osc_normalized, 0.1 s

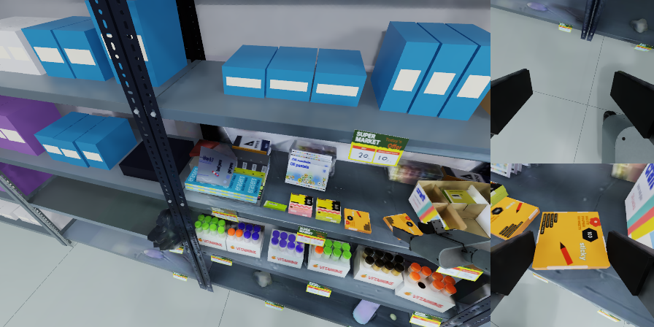R 672 -468 45, 77 15 -63, 19 -98 0, 77. L 418 406 -277, 43 0 -90, -1 -100 -1, 88. Base. Camera 260 2 680, 75 4 -67, 3 -100 -2

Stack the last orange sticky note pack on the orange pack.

[0.015, 0.054, -0.005, -0.003, 0.009, -0.078, -0.64, 0.000, 0.000, 0.000, 0.000, 0.000, 0.000, -0.99, 0.000, 0.000, -0.002]
